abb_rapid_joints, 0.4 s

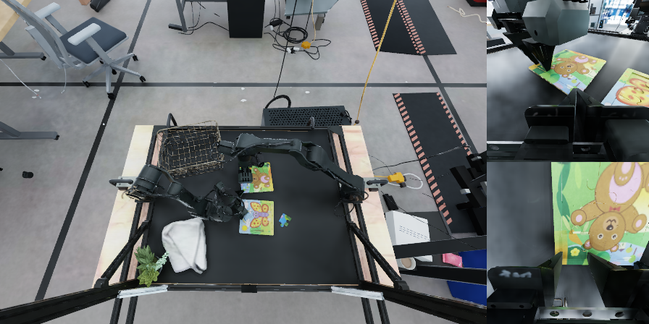R joints -14 145 127 -72 0 161, 125 15 18, 0 0 -100, -100 -7 0, 39. L joints -16 124 46 38 -53 -33, 11 25 13, 62 -68 -39, -74 -68 0, 0. Camera -247 14 910, 42 0 -91, 0 -100 0
T_ROB_R: MoveAbsJ [-14.3,145.1,126.8,-71.7,0.0,161.4], vmax, fine, tool0;
T_ROB_R: g_MoveTo 39.3;
T_ROB_L: MoveAbsJ [-16.3,123.5,46.2,38.2,-52.8,-32.7], vmax, fine, tool0;
T_ROB_L: g_MoveTo 0.0;

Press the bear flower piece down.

T_ROB_R: MoveAbsJ [-14.3,145.2,127.9,-72.5,0.0,161.5], vmax, fine, tool0;
T_ROB_R: g_MoveTo 54.3;
